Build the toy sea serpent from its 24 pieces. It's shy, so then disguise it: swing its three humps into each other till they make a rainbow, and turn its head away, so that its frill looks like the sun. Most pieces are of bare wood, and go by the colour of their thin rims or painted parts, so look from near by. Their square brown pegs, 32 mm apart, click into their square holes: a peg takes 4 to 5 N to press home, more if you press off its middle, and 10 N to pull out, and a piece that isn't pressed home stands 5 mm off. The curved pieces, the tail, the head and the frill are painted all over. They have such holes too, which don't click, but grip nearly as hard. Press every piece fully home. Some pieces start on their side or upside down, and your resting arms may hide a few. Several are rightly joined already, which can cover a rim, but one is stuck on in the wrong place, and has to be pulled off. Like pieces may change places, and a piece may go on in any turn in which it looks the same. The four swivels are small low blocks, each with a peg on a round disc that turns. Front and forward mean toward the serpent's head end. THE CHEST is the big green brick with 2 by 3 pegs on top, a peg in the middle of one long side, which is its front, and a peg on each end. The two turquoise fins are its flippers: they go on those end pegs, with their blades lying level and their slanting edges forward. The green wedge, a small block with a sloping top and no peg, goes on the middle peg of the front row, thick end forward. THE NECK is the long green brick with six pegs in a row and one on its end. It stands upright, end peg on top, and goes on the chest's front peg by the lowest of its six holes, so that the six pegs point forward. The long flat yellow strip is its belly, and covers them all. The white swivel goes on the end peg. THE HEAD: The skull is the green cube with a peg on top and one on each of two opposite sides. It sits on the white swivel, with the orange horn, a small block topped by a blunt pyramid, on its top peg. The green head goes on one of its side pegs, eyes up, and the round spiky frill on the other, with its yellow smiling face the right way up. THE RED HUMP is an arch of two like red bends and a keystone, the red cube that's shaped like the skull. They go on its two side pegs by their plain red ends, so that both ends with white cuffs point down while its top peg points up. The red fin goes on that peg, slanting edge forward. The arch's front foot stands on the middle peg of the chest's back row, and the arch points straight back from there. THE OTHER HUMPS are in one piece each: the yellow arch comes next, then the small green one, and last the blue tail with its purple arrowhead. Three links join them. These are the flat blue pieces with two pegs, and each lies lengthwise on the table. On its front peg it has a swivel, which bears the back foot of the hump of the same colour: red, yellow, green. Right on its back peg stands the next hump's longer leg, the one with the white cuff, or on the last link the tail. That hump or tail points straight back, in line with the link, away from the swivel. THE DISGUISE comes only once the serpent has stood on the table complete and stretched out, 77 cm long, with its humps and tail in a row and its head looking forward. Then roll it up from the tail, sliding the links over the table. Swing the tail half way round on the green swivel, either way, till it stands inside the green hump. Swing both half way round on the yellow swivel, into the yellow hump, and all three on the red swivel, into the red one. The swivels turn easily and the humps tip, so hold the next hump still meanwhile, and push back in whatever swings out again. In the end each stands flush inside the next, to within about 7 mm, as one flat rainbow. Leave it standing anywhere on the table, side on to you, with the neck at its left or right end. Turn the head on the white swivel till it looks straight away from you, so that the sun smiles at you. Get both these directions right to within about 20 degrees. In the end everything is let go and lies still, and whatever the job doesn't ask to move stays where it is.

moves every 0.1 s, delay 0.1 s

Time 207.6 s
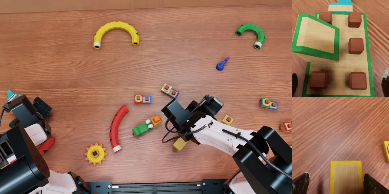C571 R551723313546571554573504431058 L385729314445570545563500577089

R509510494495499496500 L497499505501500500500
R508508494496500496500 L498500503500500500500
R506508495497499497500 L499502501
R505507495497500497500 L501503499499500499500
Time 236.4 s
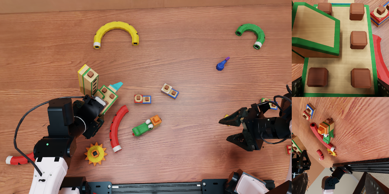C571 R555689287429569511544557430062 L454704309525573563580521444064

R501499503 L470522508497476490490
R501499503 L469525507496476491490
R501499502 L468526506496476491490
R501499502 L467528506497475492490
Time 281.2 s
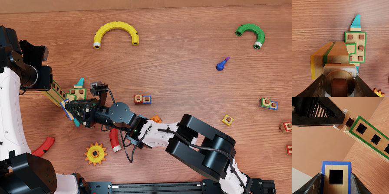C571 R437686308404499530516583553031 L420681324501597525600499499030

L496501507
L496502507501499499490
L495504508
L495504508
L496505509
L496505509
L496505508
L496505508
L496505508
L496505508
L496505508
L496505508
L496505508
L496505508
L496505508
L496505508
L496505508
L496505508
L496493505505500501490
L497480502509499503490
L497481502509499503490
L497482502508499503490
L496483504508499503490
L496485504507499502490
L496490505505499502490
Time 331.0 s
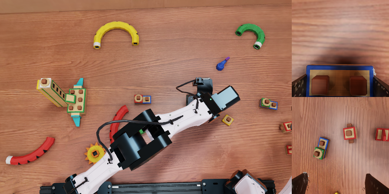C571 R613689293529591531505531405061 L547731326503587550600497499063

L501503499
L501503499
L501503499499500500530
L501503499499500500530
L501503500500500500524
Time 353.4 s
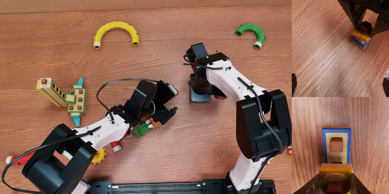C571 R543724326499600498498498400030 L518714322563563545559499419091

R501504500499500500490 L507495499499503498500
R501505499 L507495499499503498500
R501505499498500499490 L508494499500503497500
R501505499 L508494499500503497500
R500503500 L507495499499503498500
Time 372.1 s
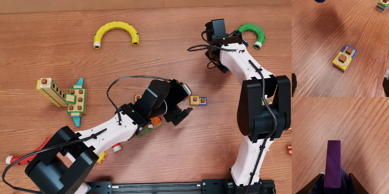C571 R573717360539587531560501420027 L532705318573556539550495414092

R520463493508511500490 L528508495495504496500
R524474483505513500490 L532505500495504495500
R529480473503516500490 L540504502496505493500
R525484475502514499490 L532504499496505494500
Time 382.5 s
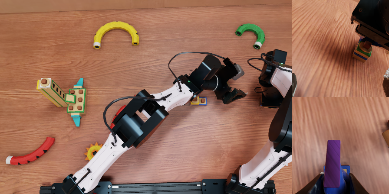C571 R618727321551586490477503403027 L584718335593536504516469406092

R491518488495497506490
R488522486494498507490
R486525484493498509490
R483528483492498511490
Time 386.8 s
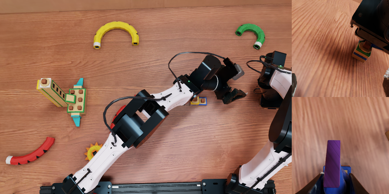C571 R618728321551585490478502403027 L584718335593536504516469406092

R482533485492500515490
R482533483496500516490
R482534483499500513490
R481534481501499511490
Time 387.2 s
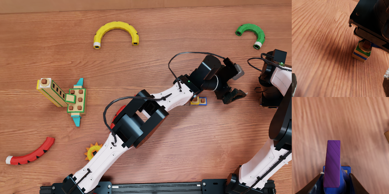C571 R618728321549586489477501403027 L584718335593536504516469406092

R481533482498499508490
R481533483494499506490
R481533484490499507490
R483533483487500507490
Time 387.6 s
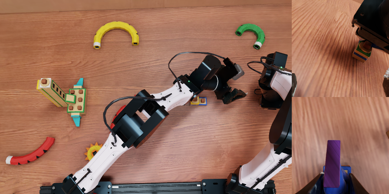C571 R618728321551586493478505403027 L584718335593536504516469406092

R483534483489500510490
R483534483493501512490
R492519490497501506490
R500504497500500500490
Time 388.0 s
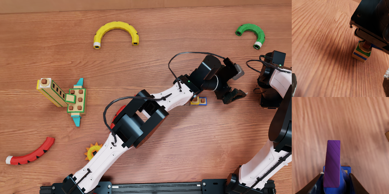C571 R618728321552585490478502403027 L584718335593536504516469406092

R499505497
R498506496
R498506496
R497506496
R497506496
R497506496
R498506496
R497506496
R497506496
R498506496
R498506496
R497506496
R497506496
R499503498
R500500499500500500490
R502485505503500499490 L492498495
R503471509505500498490 L485496490499500501500
R503471509505500498490 L485498490
R506458518510500496490 L483497489
R509444525514500494490 L479499488498500502500
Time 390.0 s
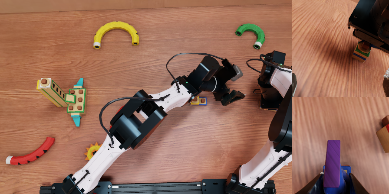C571 R617727319549586486478497403027 L582716333593536504516469406092

R510447526515500493490 L481503490498500503500
R500445523514498494490 L476499488
R488446516511497495490 L469494484
R480441516510496496490 L462491481
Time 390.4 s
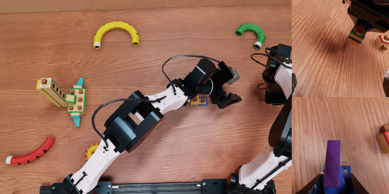C571 R616718320550586488479499402027 L576714328593538504517468407092

R486448520513497495490 L471493488
R480459521514496495490 L471495487
R471469517511495496490 L467501482
R460472516509493497490 L461503476498501502500
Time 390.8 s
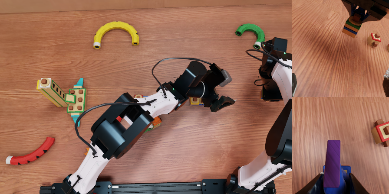C571 R610710323550586493484501401027 L569709325593537505518469407092

R470474513509496497490 L469501482
R475482510509497497490 L471500484
R475489507508497497490 L471502483
R469496505506495498490 L467505480498502502500
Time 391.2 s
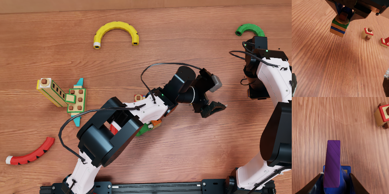C571 R599710325550586496492500400027 L560707319593537506518468407092

R467501501504495498490 L466504479
R472510502504496498490 L463503477
R477520504504498498490 L461503476
R481529505503498498490 L459503474
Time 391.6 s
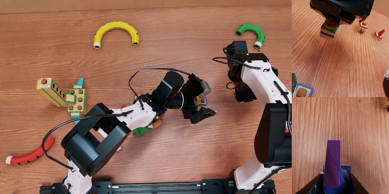C571 R589714324551586499500499400027 L550705314593538506519468407092

R487522503 L470505480
R493518502 L469506479
R498516505505501498490 L465508476
R499520505504501498490 L459509473498502501500
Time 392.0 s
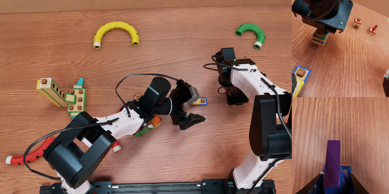C571 R585723325551586499501498400027 L541703308593537506519468407092

R499514501502501498490 L459508472
R499504502503500498490 L459510471498503501500
R499498503504500499490 L460512470498503501500
R499498503504500499490 L462515472498503501500
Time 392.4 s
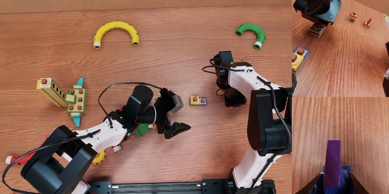C571 R585728325551586499501498400027 L527702301593536507519468407092

R499498503504500499490 L467518473497503502500
R499498503504500499490 L471519476497503502500
R498498503504500499490 L476518478497503502500
R499498503504500499490 L479517480497503501500
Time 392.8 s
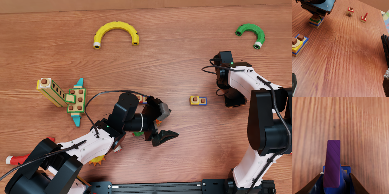C571 R585728325551586499501498400027 L520704296593536507519469407092

R499498503504500499490 L482517481497503501500
R499498503504500499490 L486515484497503501500
R499498503504500499490 L492509489498503501500
R498498503504500499490 L495505493499502500500
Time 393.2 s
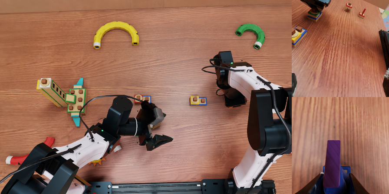C571 R585728325551586499501498400027 L516706293593537506518468407092

R498498502503500499490 L496503495500502500500
R498498502503501499490 L497503497
R498498502503501499490 L498501498500502499500
R498498503503500499490 L498502498
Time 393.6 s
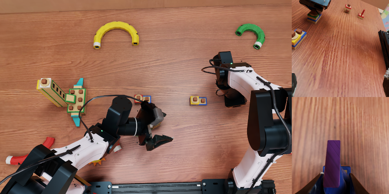C571 R585728325552586499501499400027 L516705293593536506518469407092

R499498502 L498502498
R499498502 L498502498
R498498502 L498502498
R498498502 L498502498
R498498502 L498502498
R498498502 L498502498
R498498502 L498502498
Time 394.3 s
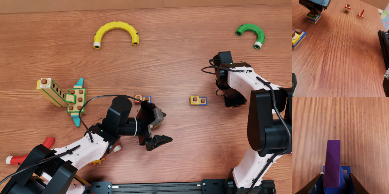C571 R585728325552585499501499400027 L516705293593536506517469406092

R499498502 L498503498
R499498502 L498503499
R498498502 L499503499
R498498502 L499504498
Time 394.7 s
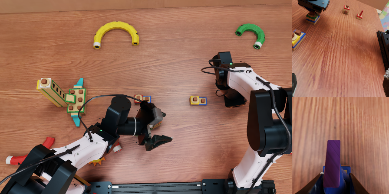C571 R585728325552585500501499400027 L516704293594535505516469406092

R499498502 L499504498
R498498502 L499504499
R499499501501500500490 L499504499
R500500499500500500490 L499504499
R500500500500500500532 L499504499
R500500500500500500532 L499504499
R500500500500500500526 L499504499
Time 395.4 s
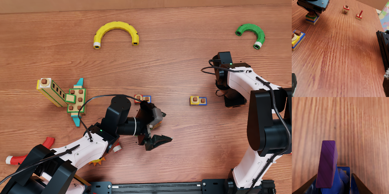C571 R585728325552585499501499400057 L516704293594535505516469406092

L499504499
L499504499
L500504499
L500504499
R496487505503500500500 L500503499
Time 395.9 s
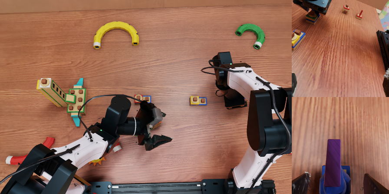C571 R585728325552585499501499400058 L516704293594535504516469406092

R492475510505500500500 L500502499
R487464516509500501500 L500502499
R484453526514500501500 L500502499
R488439518514501504500 L500502499
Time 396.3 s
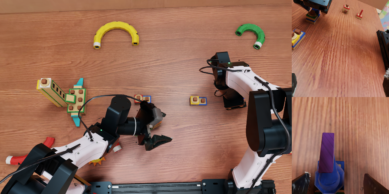C571 R583725324552585498502496400058 L516705293594535504516469406092

R492430504512501506500
R503443492510501507500
R511461489508501508500
R518477481503500507500
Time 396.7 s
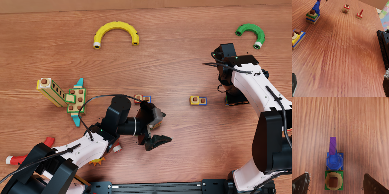C571 R582710323548588504501504400058 L516705293594535504516469406092

R521488471498499507500
R523488468498498508500
R526485470500497509500
R527484471501496510500
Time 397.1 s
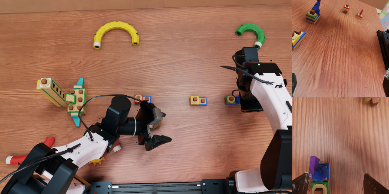C571 R590707314542591501497502400058 L516705293594535504516469406092

R527486471501495510500
R526488471501494511500
R525490471501494511500
R526489473502493510500
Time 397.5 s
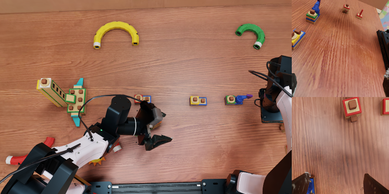C571 R602704303531595500494502400058 L515705293593535504516469406092

R526488475503493509500
R527486476503492509500
R528489477503492509500
R531489481504492508500
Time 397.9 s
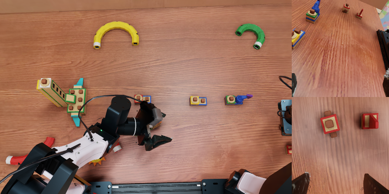C571 R612704292519598499492500400058 L515705293593535504516469406092

R534489485504492507500
R525489495504492505500
R524496493504492505500
R525500490504494505500
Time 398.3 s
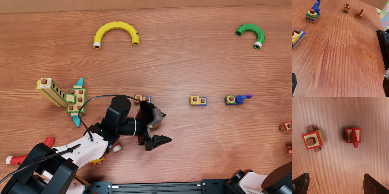C571 R620704286512599499494500400058 L515705293593535504516469406092

R528503485504495505500
R523500491504495503500
R515502498504495501500
R509503503504495500500
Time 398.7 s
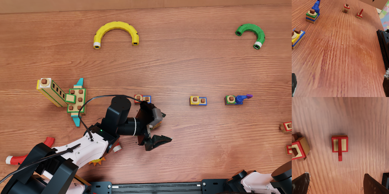C571 R626709279502600498495498400058 L515705293593535504516469406092

R505506503503496500500
R501508501502498501500
R499510499
R498509498501499502500
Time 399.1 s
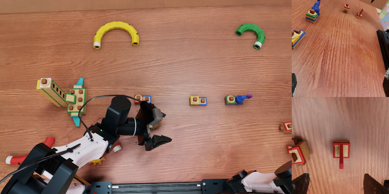C571 R627712279502600499498499400058 L515705293593535504516469406092

R498507498
R499507499
R499507499502499502500
R499506499
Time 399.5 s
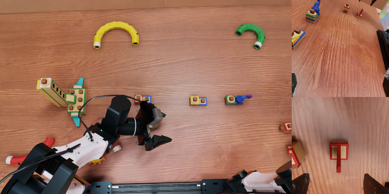C571 R626715278501600499498499400058 L515705293593535504516469406092

R499503500
hold
R501499501
R501499501
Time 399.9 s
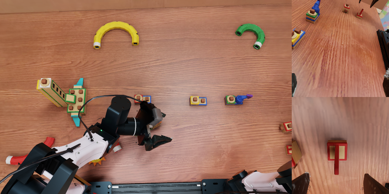C571 R625716278499600499498499400058 L515705293593535504516469406092

R501499501
R501498502
R501498502
R501498502
R501498502
R501498502
R501498502
R501498501
R502498501
R502498501
R502498501
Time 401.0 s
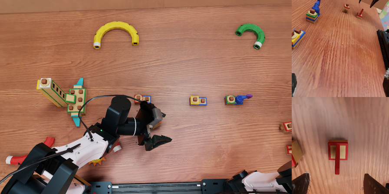C571 R625716278499600500498500400058 L515705293593535504516469406092

R502498501
R502508501
R502517500
R498526498
R495529496498501503500
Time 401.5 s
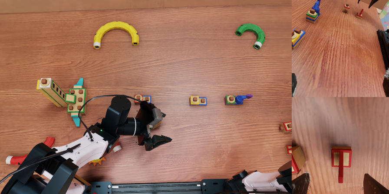C571 R627720279502600502498502400058 L515705293593535504516469406092

R495520497498501503500
R496516497
R498515498
R497516498
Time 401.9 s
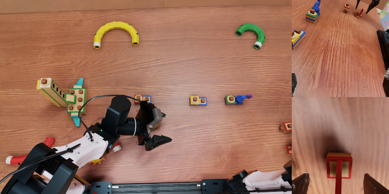C571 R627725279500600501498501400058 L515705293593535504516469406092

R496513497
R496511497
R497510498
R497511497
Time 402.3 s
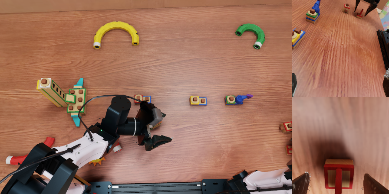C571 R627729279500600501498501400058 L515705293593535504516469406092

R497509497
R497508497
R497507498
R497506498
